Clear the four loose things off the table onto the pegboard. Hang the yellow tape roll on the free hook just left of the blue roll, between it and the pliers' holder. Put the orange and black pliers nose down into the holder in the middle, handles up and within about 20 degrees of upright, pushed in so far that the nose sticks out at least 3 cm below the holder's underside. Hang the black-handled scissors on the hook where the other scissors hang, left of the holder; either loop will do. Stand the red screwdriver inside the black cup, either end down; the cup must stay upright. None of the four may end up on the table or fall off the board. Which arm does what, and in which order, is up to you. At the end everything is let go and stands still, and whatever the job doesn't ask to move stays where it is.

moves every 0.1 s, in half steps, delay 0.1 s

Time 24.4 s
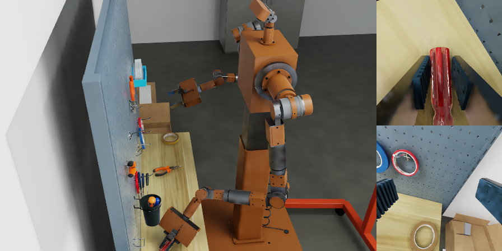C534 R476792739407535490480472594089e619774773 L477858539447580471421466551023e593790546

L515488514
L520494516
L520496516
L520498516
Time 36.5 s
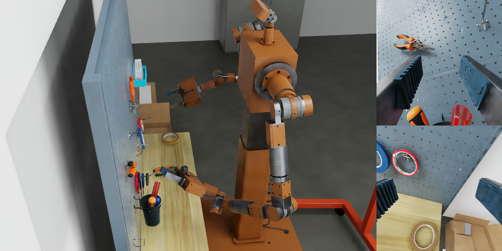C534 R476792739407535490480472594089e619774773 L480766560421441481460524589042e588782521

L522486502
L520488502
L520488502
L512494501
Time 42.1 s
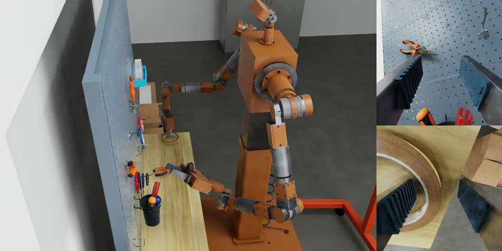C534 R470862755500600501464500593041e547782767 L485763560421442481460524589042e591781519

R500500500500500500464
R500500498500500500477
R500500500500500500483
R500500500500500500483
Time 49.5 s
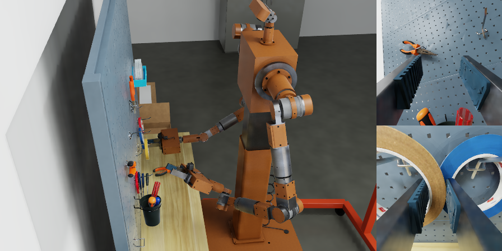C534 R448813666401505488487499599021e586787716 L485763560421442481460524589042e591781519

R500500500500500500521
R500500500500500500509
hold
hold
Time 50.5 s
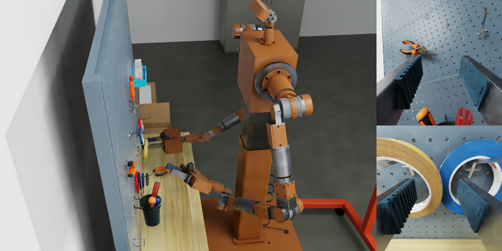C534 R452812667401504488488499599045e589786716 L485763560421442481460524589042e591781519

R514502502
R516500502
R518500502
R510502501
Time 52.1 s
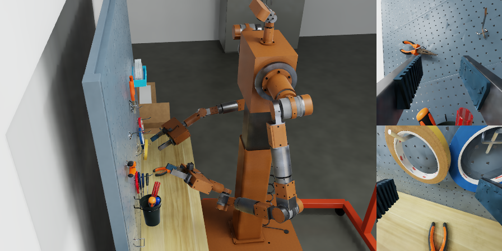C534 R460816669421537452451508587088e591789737 L485763560421442481460524589042e591781519

R501502508504476478500
R501502508502474478500
R499498508502476480500
R499500510504476480500
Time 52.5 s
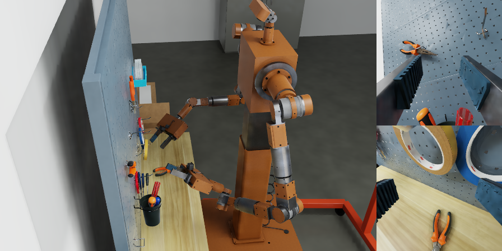C534 R462817670439550438437517576088e579790746 L485763560421442481460524589042e591781519

R497498506501486490500
R494496503
hold
hold
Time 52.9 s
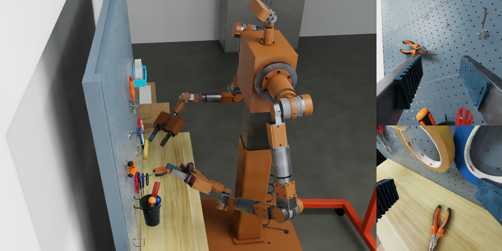C534 R461816672448554434432520571088e570790750 L485763560421442481460524589042e591781519

hold
R503510494502500496500e496500496
R506536481506500487500e484500482
R510564465511500475500e467500468
R515580455520502468500e449498454
R517588456526504463500e438494445
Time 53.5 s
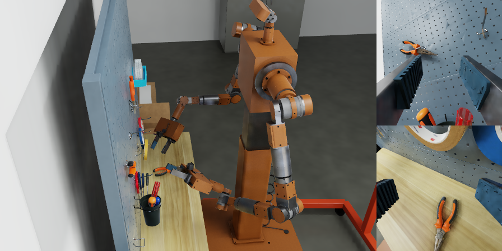C534 R464831666459570441437525574088e564790744 L485763560421442481460524589042e591781519

R518588466532508461500e430488440
R512576481538512466500e430484438
R506560497541516472500e434480438
R501542510540518480500e440478443
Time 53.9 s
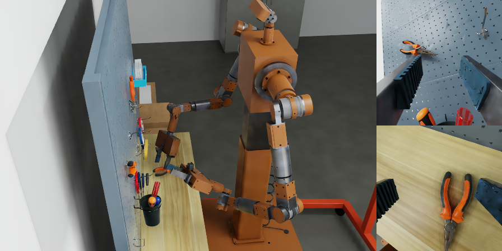C534 R468847663475590465449519584088e552787733 L485763560421442481460524589042e591781519

R496522518536518488500e451478452
R492508519529516493500e462480464
R493502511517508496500e476488477
R496498504506502499500e491494493
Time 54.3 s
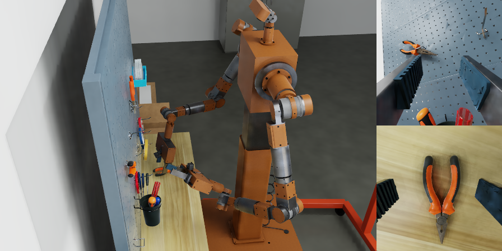C534 R467852667481598491461501592088e542783724 L485763560421442481460524589042e591781519

hold
hold
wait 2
R496508502
R492514501
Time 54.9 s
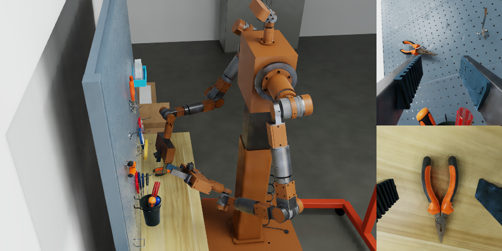C534 R467853667481598493462499592088e541783723 L485763560421442481460524589042e591781519

R492512501
R494510499
R494510499
R494512499
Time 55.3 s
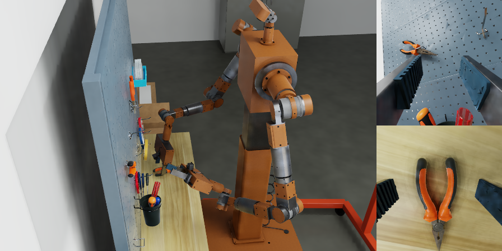C534 R465855668481598493462499593088e540782723 L485763560421442481460524589042e591781519

R494510499
R496508500498500502494
R496508498498500502494
R498508500
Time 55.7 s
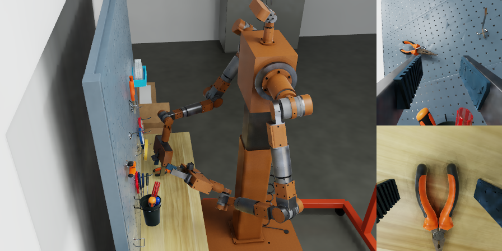C534 R464857667480598492462500593084e539782722 L485763560421442481460524589042e591781519

R500506500
R500506500
R498506500500500500495
R498504500500500500495
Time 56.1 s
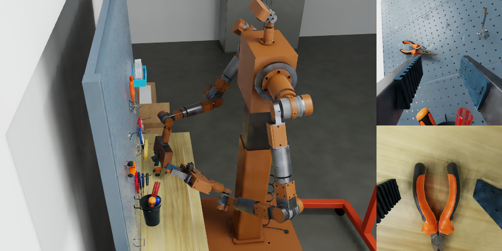C534 R464859667480598492462500593082e539782722 L485763560421442481460524589042e591781519

R500504500502500498495
R500506500
R498504498
R498504500
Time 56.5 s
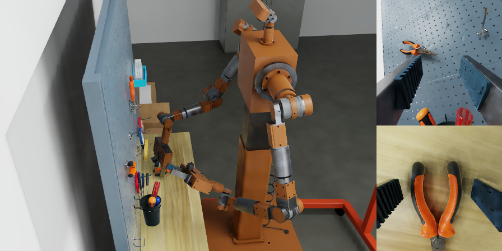C534 R464860667481598493462499593077e539782722 L485763560421442481460524589042e591781519

R498506500
R500506500
R500506498
R498506498
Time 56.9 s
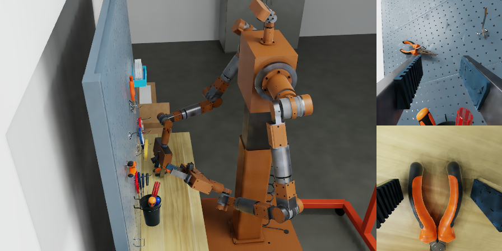C534 R463861667481598493462499593077e538781721 L485763560421442481460524589042e591781519

R498504498
R500504500
R500502500500500500460
R500502500500500500460
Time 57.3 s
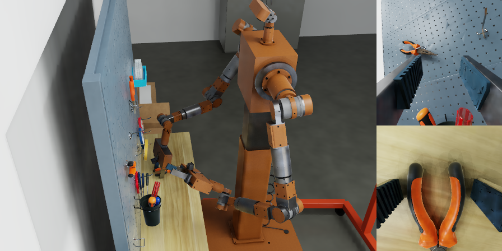C534 R463862667481598493462499593072e538781721 L485763560421442481460524589042e591781519

R500502500500500502460
R500500500500500502460
R498500500500500500460
R500500500500500498460
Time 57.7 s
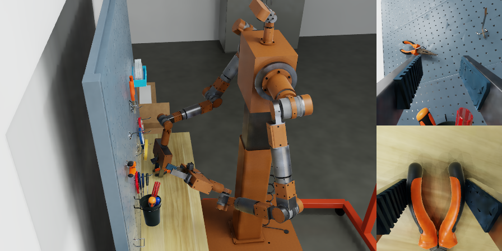C534 R463862667480598493462499593059e538781721 L485763560421442481460524589042e591781519

hold
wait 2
R502490500
R502480500
R510484501
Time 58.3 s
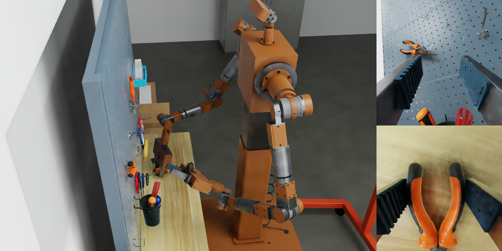C534 R463861667481598493462499593059e539781721 L485763560421442481460524589042e591781519

R520490502
R526496503
R528498503
R528496503
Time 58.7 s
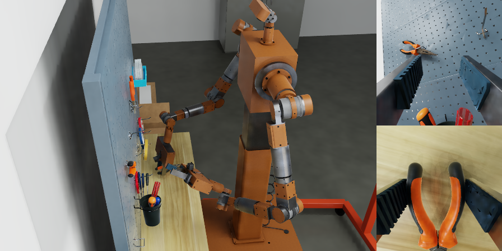C534 R468858667481598492462500593059e543783723 L485763560421442481460524589042e591781519

R528496503500500502490
R524492503497500508490
R522488502497500510490
R518482502498502514490
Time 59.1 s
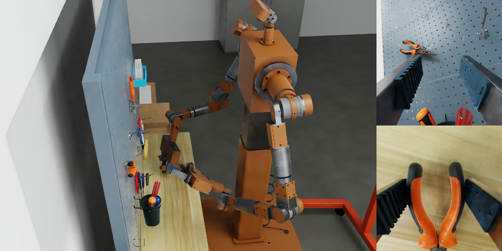C534 R473857667477597492462499593059e549786725 L485763560421442481460524589042e591781519

R512478499498502518490
R508476497498500520490
R504474498498502520490
R504474498498502520490
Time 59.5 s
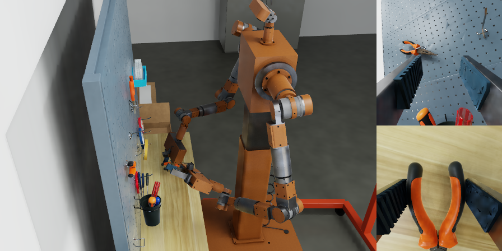C534 R474851667463593490464495593059e558788729 L485763560421442481460524589042e591781519

R504476498498500520490
R504476498498502520490
R504474498498502522490
R504474496498500522490
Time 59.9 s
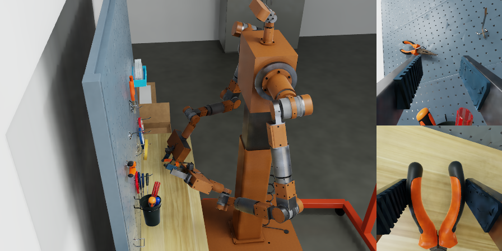C534 R475845667448585489466491594059e566790732 L485763560421442481460524589042e591781519

R506476499498502520490
R504474498496502520490
R504474498498500520490
R504476498498502520490
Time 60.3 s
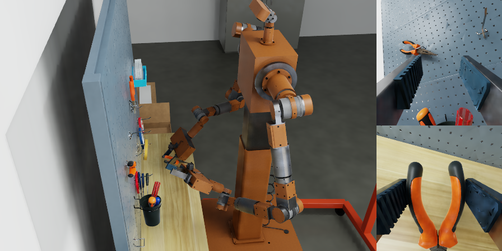C534 R475838666433573488469487594059e575791735 L485763560421442481460524589042e591781519

R504476496498502522490
R504474498498500520490
R506474499498500520490
R504476498498502522490
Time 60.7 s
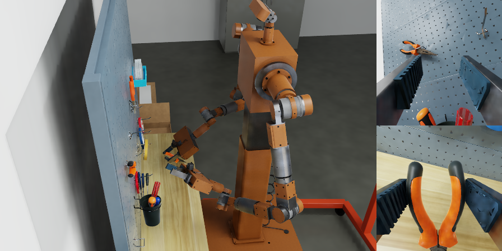C534 R475832666422561487473484595059e582791737 L485763560421442481460524589042e591781519

R504476496496502520490
R504476498498502520490
R504474498498502520490
R506476497498500520490
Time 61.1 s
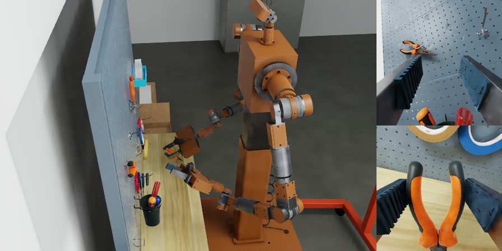C534 R475827666413548488476482596059e587790738 L485763560421442481460524589042e591781519

R504476496498500520490
R504476498498502520490
R504476498498502520490
R504488496499500510490
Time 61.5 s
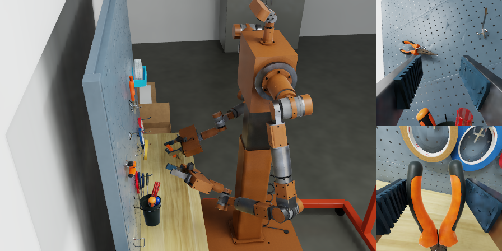C534 R476821665407533487480481596059e592790738 L485763560421442481460524589042e591781519

hold
hold
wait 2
R480478484497500506490e484502484
R437414437488502519490e444504445
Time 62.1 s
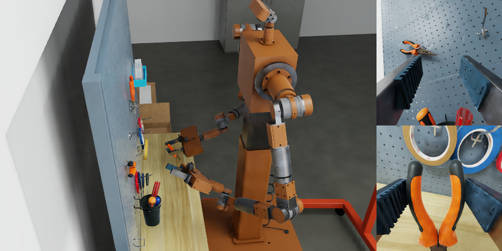C534 R475819664405530487481481596059e588789733 L485763560421442481460524589042e591781519

R400332382478502536490e400500402
R392266351473500547490e375484377
R414242350470498549490e375468375
R450262372475496544490e399460394
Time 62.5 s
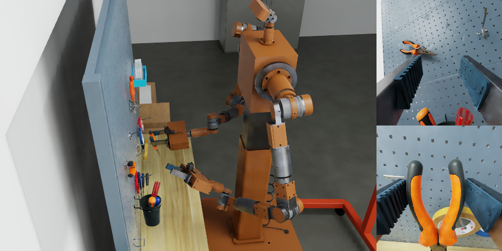C534 R456781639401501486486492599059e572788718 L485763560421442481460524589042e591781519

R479342419485496528490e439468433
R495440469493498511490e479486475
R498492496
hold
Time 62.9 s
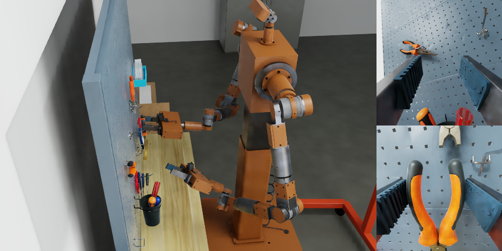C534 R452754625403482485484499599059e560783704 L485763560421442481460524589042e591781519

hold
hold
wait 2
R490500497
R481502494
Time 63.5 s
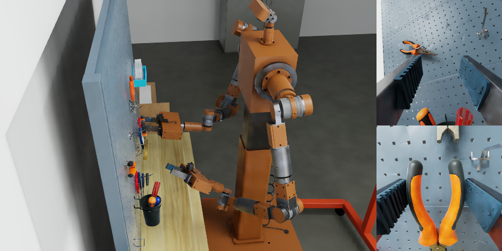C534 R451755625403482485485499599059e559783705 L485763560421442481460524589042e591781519

R477500491500498500490
R477500491
R477502493500498502490
R477506491
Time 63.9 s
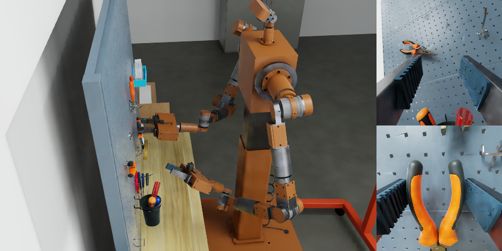C534 R446755623403482483483500599059e555781704 L485763560421442481460524589042e591781519

R483514494
R490520497
R496522500
R500524500
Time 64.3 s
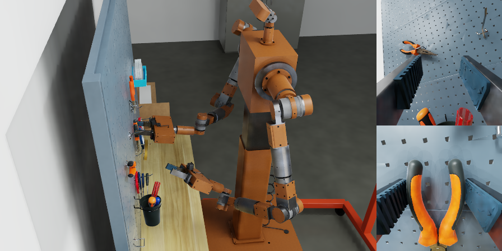C534 R443758622403482483483500599059e553781703 L485763560421442481460524589042e591781519

R500526498
R500526498
R500514500
R500512500
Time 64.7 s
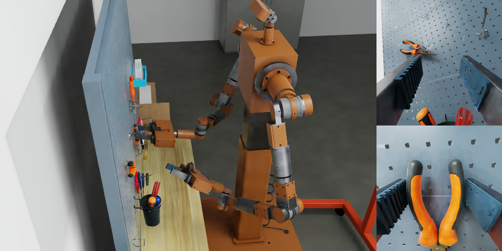C534 R444764622403482483483499598059e552781704 L485763560421442481460524589042e591781519

R500516500
R500516500
R500514500
R500514500
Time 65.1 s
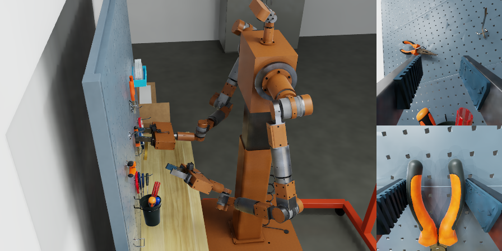C534 R444767622403482483483500598059e552781704 L485763560421442481460524589042e591781519

R500514500
R500512500
R500510500
R500510500
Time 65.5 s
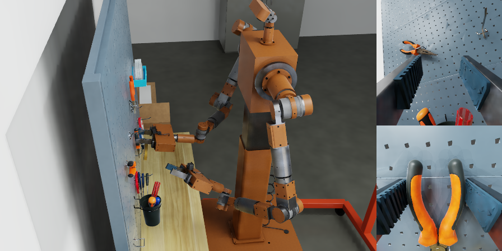C534 R444769622403482483483500598059e551781704 L485763560421442481460524589042e591781519

R500508500
R500508500
R500508500
R500508498
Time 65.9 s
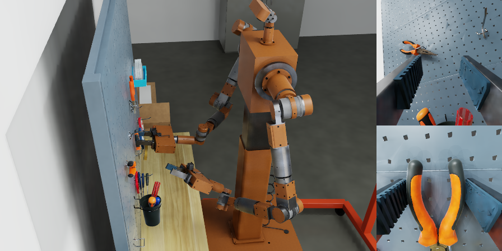C534 R444771622403482483483500598059e551781705 L485763560421442481460524589042e591781519

R500508500
R500508500
R500508500
R500508500
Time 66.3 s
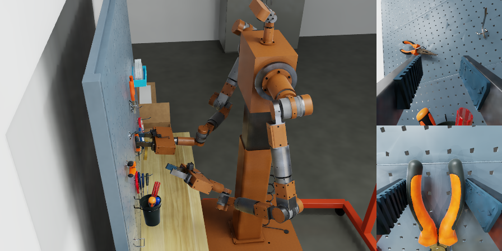C534 R444774622403482483483499598059e551781705 L485763560421442481460524589042e591781519

R500508500
R500506500
hold
hold
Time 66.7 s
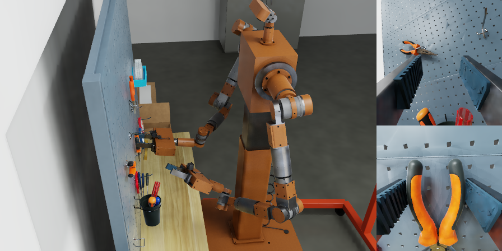C534 R444775622403482483483499598059e551781705 L485763560421442481460524589042e591781519

hold
hold
R500500500500498500514
R500500500500498500514
R500500500500500500511
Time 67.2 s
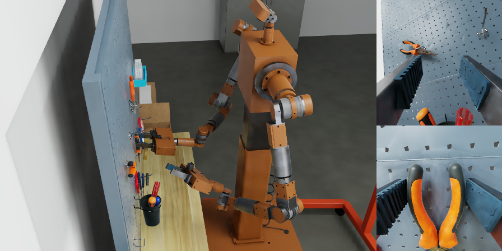C534 R444774622403481482482500598066e551781705 L485763560421442481460524589042e591781519

hold
hold
hold
R510500501
R518500502
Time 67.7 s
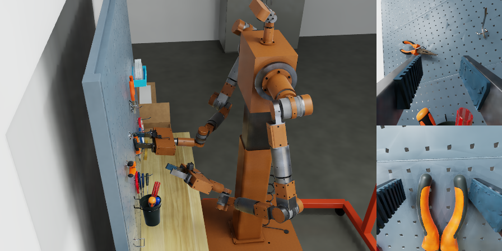C534 R444774622403481482482500598072e551781705 L485763560421442481460524589042e591781519

R522502502
R524500503
R524498503
R522496502
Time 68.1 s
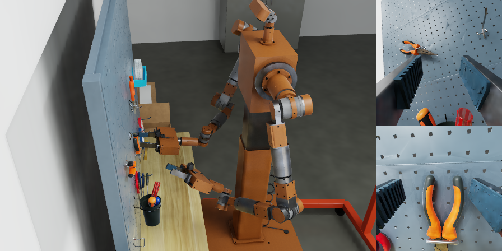C534 R449774622403481482482500598072e554782706 L485763560421442481460524589042e591781519

R514498502e521502496
R512496501e523502494
R518492502
R520488502
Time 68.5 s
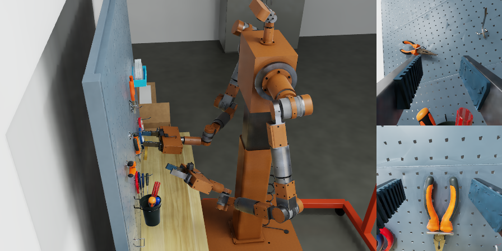C534 R452773623403481482482499598072e559783707 L485763560421442481460524589042e591781519

R520486502
R520488502
R520488502
R520488502
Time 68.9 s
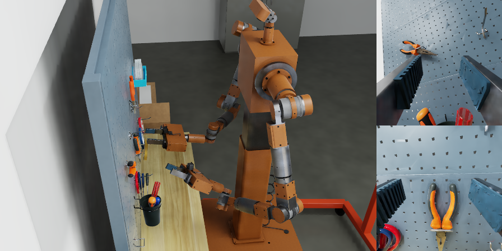C534 R457769623403481482482499598072e562784707 L485763560421442481460524589042e591781519

R520488502
R510494501
hold
hold
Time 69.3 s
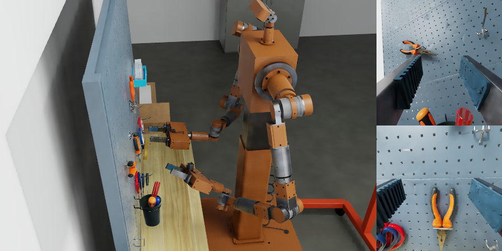C534 R460767624403481482482500598072e565785707 L485763560421442481460524589042e591781519

hold
hold
hold
hold
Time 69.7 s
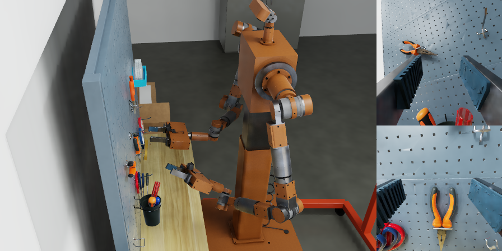C534 R460767624403481482482500598072e565785707 L485763560421442481460524589042e591781519

hold
hold
hold
hold
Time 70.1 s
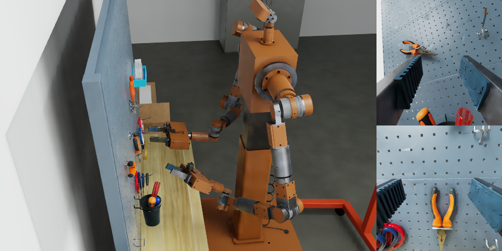C534 R460767624403481482482500598072e565785707 L485763560421442481460524589042e591781519

hold
hold
hold
hold
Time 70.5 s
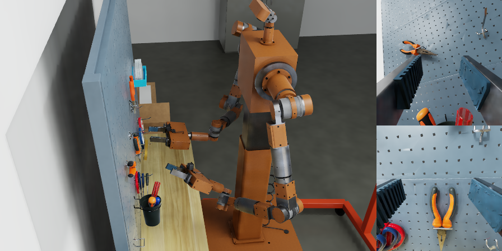C534 R460767624403481482482500598072e565785707 L485763560421442481460524589042e591781519

done
